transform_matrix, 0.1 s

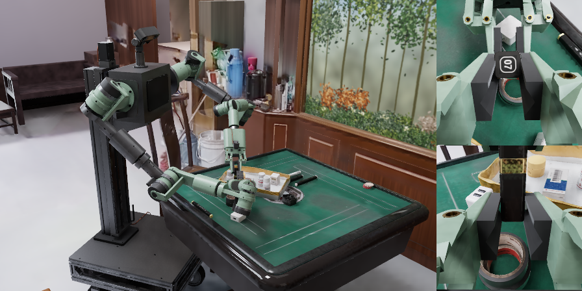R 455 -122 101, -40 83 -38, 91 42 -5, 17. L 442 -89 147, 27 -68 -68, -91 -41 5, 16. Camera 936 -1678 866, -32 88 -34, 94 34 0
right matrix: -0.116 0.908 -0.403 0.455 0.361 0.416 0.834 -0.122 0.925 -0.049 -0.376 0.101; gripper: 0.017
left matrix: 0.312 -0.910 0.273 0.442 -0.602 -0.411 -0.684 -0.089 0.735 0.049 -0.676 0.147; gripper: 0.016

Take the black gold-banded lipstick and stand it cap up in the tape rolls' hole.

right gripper: 0.033
left gripper: 0.009
